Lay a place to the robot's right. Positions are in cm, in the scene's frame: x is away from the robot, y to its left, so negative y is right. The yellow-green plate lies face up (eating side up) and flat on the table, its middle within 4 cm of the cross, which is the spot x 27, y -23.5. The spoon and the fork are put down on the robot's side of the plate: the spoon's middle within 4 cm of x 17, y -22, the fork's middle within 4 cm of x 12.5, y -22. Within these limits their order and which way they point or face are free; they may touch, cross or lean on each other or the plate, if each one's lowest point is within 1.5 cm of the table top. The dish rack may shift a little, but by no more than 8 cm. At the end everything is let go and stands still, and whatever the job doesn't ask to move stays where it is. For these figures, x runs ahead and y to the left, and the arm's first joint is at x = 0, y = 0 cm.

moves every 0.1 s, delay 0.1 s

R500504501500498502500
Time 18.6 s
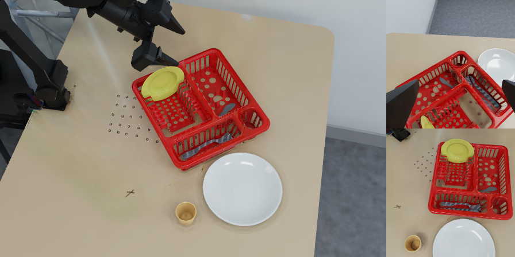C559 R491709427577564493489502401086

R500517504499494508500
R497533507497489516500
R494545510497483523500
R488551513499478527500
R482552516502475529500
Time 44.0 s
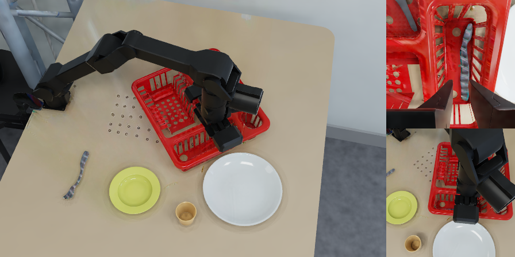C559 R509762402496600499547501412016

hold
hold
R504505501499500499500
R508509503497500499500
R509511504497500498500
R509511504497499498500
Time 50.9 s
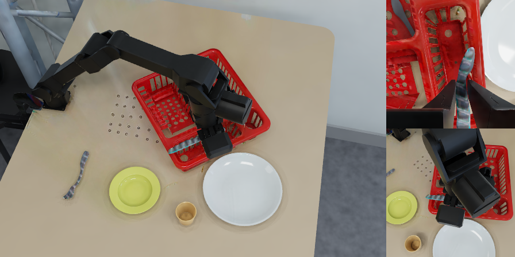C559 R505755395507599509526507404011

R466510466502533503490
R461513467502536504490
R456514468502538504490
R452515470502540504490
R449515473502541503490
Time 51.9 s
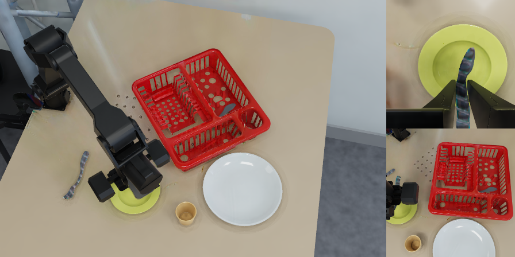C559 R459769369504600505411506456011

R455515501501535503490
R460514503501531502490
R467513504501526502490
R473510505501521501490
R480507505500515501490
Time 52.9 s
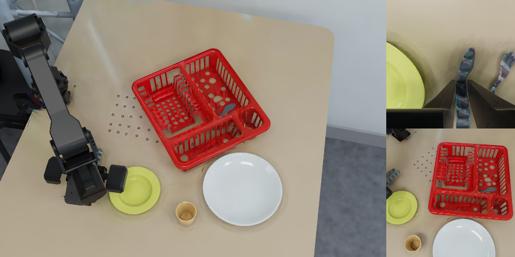C559 R437777369502600504401501513011

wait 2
R500504500
R500508500
R500510501
R500510500
R500507500500500500516
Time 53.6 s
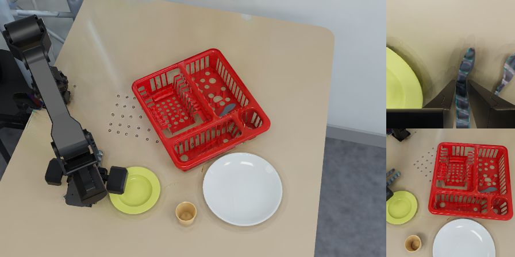C559 R437780369502600504401501513011

R500502500500500500516
R500500500500500500515
hold
hold
hold
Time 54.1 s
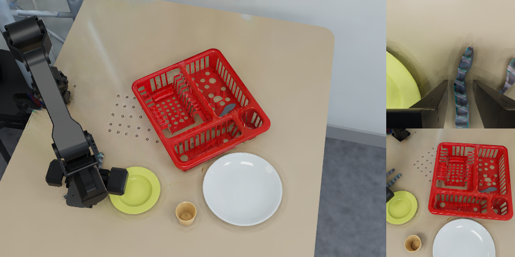C559 R437781369502600504401501513025

hold
R500489500
R500478500
R500472500
R500471500
R500463499500500500535
R500454499500500500535
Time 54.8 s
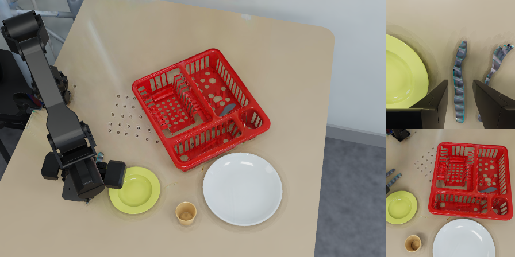C559 R437767369502600503401501513040

R501470499500499500520
R500490501
hold
hold
hold
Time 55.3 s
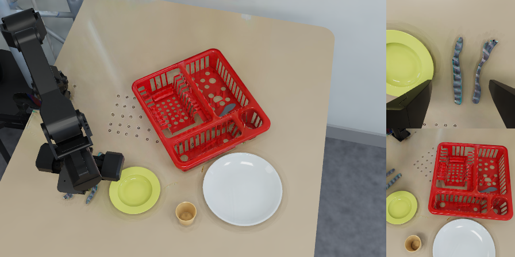C559 R437759369501600504401501513060

hold
hold
hold
hold
hold
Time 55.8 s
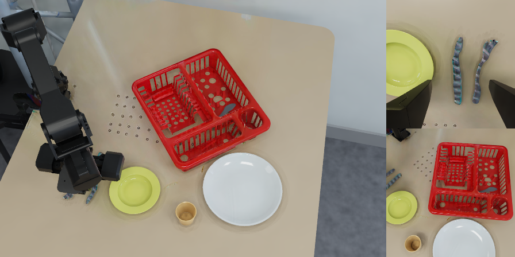C559 R437759369501600504401501513060

hold
hold
hold
hold
hold
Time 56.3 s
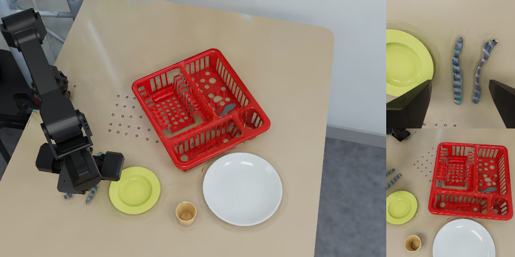C559 R437759369501600504401501513060

done
